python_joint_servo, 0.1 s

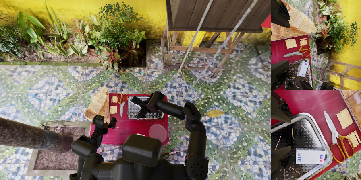R joints -77 -20 95 -81 -75 57 -1, 476 4 65, 16 29 -94, 89 -46 1, 63. L joints 20 16 19 -162 47 80 18, 376 233 245, 81 -11 -57, -14 -99 -2, 82. Camera -11 40 1398, 46 0 -89, 2 -100 1
right.servo_j([-1.346, -0.355, 1.656, -1.415, -1.312, 0.987, -0.024])
right.gripper.move(0.063)
left.servo_j([0.345, 0.280, 0.338, -2.819, 0.812, 1.402, 0.308])
left.gripper.move(0.082)

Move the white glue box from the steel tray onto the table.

right.servo_j([-1.318, -0.339, 1.606, -1.323, -1.233, 0.957, 0.048])
